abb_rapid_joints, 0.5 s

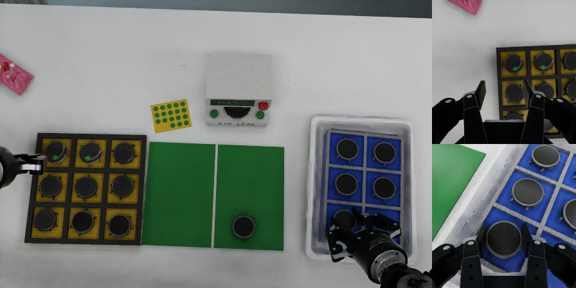R joints 55 -44 -31 96 87 18 25, 326 -241 62, 59 27 -76, 42 -91 0, 46. L joints -51 59 -16 -80 -105 39 -22, 390 383 125, 37 0 -93, 0 -100 0, 57. Camera 155 0 1101, 28 2 -96, 7 -100 0
T_ROB_R: MoveAbsJ [55.4,-44.2,-30.8,95.9,87.4,18.2,24.7], vmax, fine, tool0;
T_ROB_R: g_MoveTo 45.5;
T_ROB_L: MoveAbsJ [-51.0,59.0,-16.3,-80.0,-104.9,39.4,-22.1], vmax, fine, tool0;
T_ROB_L: g_MoveTo 57.1;

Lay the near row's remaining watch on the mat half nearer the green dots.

T_ROB_R: MoveAbsJ [62.9,-46.8,-30.7,106.3,85.8,10.9,27.0], vmax, fine, tool0;
T_ROB_R: g_MoveTo 27.6;
T_ROB_L: g_MoveTo 57.2;
